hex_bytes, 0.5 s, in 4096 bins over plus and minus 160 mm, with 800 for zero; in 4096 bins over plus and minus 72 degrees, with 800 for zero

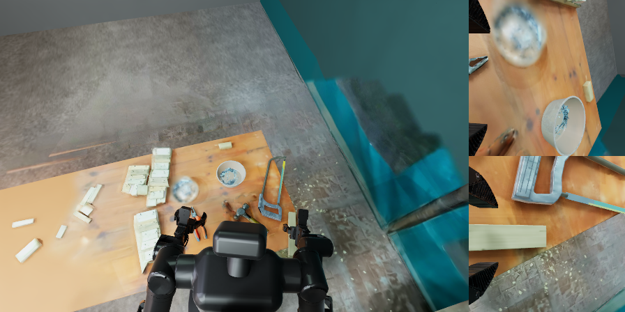R 351 1417 434, 5 87 50, 99 0 -11, 69. L -180 1357 500, 16 60 78, 98 0 -21, 105. Camera 1473, 2 85 53, 100 -2 0

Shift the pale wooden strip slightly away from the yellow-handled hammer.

7B881E8E58067FC7F159A800800800800800800000
